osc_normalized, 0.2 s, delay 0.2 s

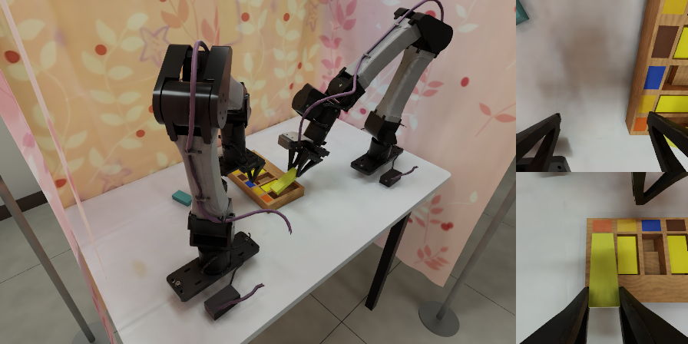R 86 -23 83, 4 58 -82, 100 -8 -1, 28. L 144 135 73, 0 -4 -100, -3 -100 4, 90. Camera -397 533 608, 61 -53 -59, -66 -75 0

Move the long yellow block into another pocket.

[0.119, -0.014, -0.008, 0.031, -0.002, -0.007, 0.62, 0.163, -0.021, -0.019, -0.001, -0.003, -0.004, -1.00]
